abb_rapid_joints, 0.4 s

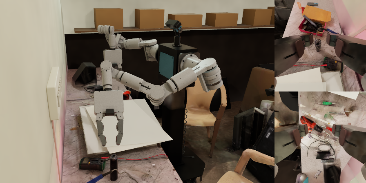R joints -14 37 53 -107 94 131 -39, 360 -440 186, 1 2 -100, 100 -2 1, 101. L joints -153 -94 135 -58 7 123 -100, 684 563 200, 16 69 -71, 98 -21 1, 61. Torso joints 169. Base. Camera 982 1631 876, -36 -87 -34, -93 38 0
T_ROB_R: MoveAbsJ [-13.8,37.4,52.7,-106.6,94.4,131.3,-39.1], vmax, fine, tool0;
T_ROB_R: g_MoveTo 101.0;
T_ROB_L: MoveAbsJ [-153.0,-94.0,135.3,-57.9,7.4,122.8,-100.1], vmax, fine, tool0;
T_ROB_L: g_MoveTo 60.9;
Set_torso [169.0];
Set_base [0.0,0.0,0.0];

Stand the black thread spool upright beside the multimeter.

T_ROB_L: MoveAbsJ [-145.7,-89.1,136.7,-73.2,8.2,125.0,-96.0], vmax, fine, tool0;
Set_base [0.0,0.0,-0.1];
